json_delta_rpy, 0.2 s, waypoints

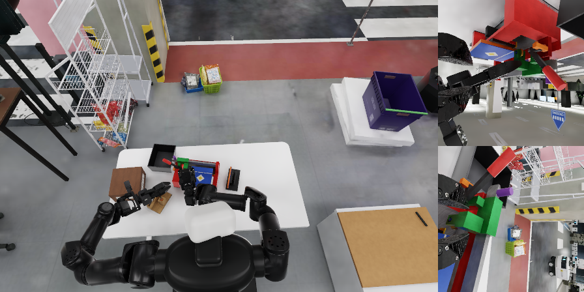R 563 143 154, 89 16 -43, 18 -98 0, 39. L 436 228 201, 52 -84 -14, 7 -12 99, 31. Camera -113 -26 1424, 55 -2 -84, -4 -100 0

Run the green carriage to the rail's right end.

{"right": {"position": {"x": 5.7, "y": -13.2, "z": -1.6}, "rotation": {"roll": 0.2, "pitch": -0.4, "yaw": -0.8}, "grip": 0.44}, "left": {"position": {"x": 0.0, "y": -0.1, "z": 0.2}, "rotation": {"roll": -0.1, "pitch": -0.1, "yaw": 0.0}, "grip": 0.35}}
